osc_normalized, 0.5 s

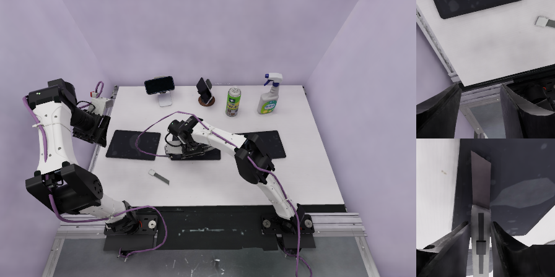R 311 43 49, 16 2 -99, 96 24 16, 23. L 257 406 231, 24 -8 -97, -29 -96 1, 45. Camera -112 9 857, 52 -1 -86, -1 -100 0

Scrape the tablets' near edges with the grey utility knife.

[0.017, 0.206, -0.014, 0.006, -0.069, 0.098, 1.00, 0.000, 0.000, 0.000, 0.000, 0.000, 0.000, -0.07]
